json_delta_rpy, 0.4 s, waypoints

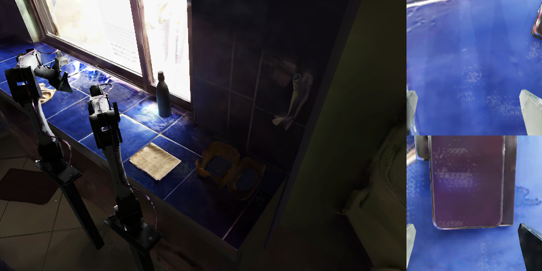R 303 257 71, 33 49 -80, 83 -56 -1, 87. L 297 529 197, 74 -17 -65, -21 -98 2, 86. Camera -285 -787 1006, 59 43 -68, 59 -80 0

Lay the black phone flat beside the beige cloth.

{"right": {"position": {"x": -4.0, "y": -3.5, "z": 28.9}, "rotation": {"roll": 1.9, "pitch": -0.8, "yaw": -0.5}}, "left": {"grip": 1.00}}
